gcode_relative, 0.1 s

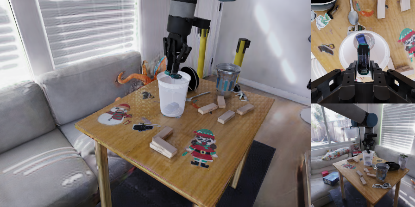R 658 19 178, 7 12 -99, -88 48 0, 25. Camera 336 594 431, 48 -71 -52, -83 -56 0

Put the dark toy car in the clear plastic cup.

G91 G1 X0.1 Y-0.1 Z-11.7 A0.0 B0.0 C0.0 S0.4
